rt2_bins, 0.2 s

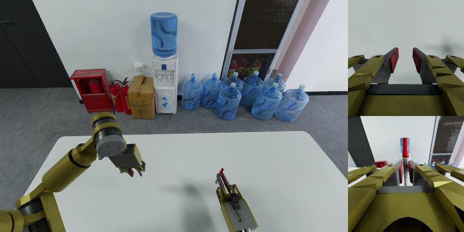R 402 -206 145, 98 18 -5, 18 -98 -2, 11. L 415 159 162, 10 -8 -99, 4 -100 9, 31. Base. Camera 60 1 827, 73 -1 -68, 0 -100 0

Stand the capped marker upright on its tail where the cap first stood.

0 126 103 115 128 125 135 255 128 128 128 128 128 128 157 128 128 128
